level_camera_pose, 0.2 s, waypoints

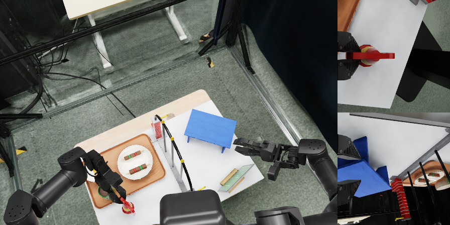R 295 1229 422, -81 47 36, -32 -86 40, 40. L -238 1259 184, 32 84 -44, -69 -11 -71, 12. Camera 1359, -2 90 44, 100 2 0
R574807355419547536468414540040 L440815296532584456431489429012

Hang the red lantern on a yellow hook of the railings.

R561802346422562504456440567040 L460815308547584474466490406000
